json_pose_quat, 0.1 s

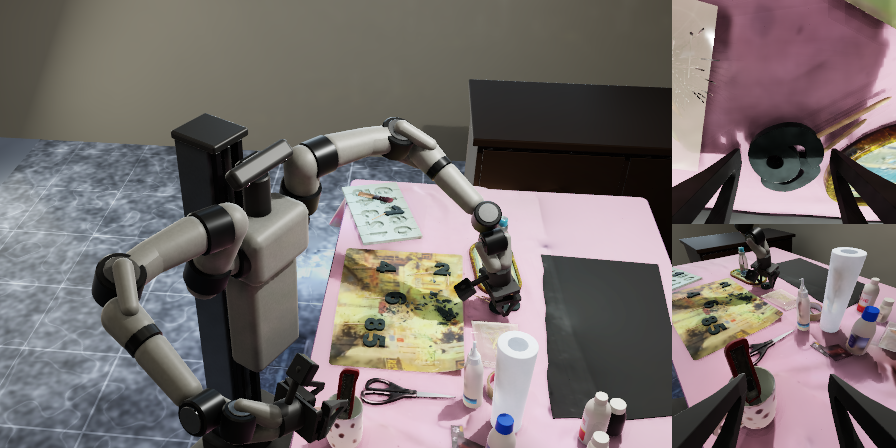R 421 -270 234, 18 95 -27, 98 -19 1, 57. L 458 386 19, 5 21 -98, -77 63 10, 62. Base. Camera 1006 -1073 1285, -48 67 -56, 81 58 0
{"right": {"position": [0.421, -0.270, 0.234], "rotation": [0.383, -0.611, -0.510, -0.469], "gripper": 0.057}, "left": {"position": [0.458, 0.386, 0.019], "rotation": [0.067, -0.420, 0.901, 0.087], "gripper": 0.062}, "base": [0.000, 0.000, 0.000]}

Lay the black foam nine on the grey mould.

{"right": {"rotation": [0.382, -0.611, -0.510, -0.470], "gripper": 0.058}, "left": {"position": [0.459, 0.386, 0.019]}, "base": [0.000, 0.000, -0.001]}
